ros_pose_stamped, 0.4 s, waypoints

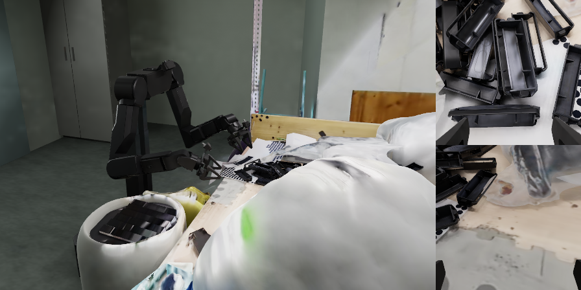R 454 -257 98, 88 29 -38, 31 -95 0, 99. L 497 26 115, 65 -29 -70, -46 -89 -6, 64. Camera 984 -1733 795, -32 88 -34, 94 34 0
right_pose: {position: {x: 0.4538, y: -0.2571, z: 0.0980}, orientation: {x: -0.822, y: -0.131, z: -0.548, w: 0.087}}
right_gripper: {position: 0.0992}
left_pose: {position: {x: 0.4972, y: 0.0261, z: 0.1148}, orientation: {x: 0.893, y: -0.230, z: 0.380, w: 0.065}}
left_gripper: {position: 0.0635}

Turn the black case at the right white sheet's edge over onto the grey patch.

right_pose: {position: {x: 0.4647, y: -0.2876, z: 0.1218}, orientation: {x: -0.816, y: -0.212, z: -0.522, w: 0.130}}
left_pose: {position: {x: 0.5306, y: -0.1015, z: 0.0783}, orientation: {x: 0.893, y: -0.366, z: 0.243, w: 0.098}}
left_gripper: {position: 0.0643}
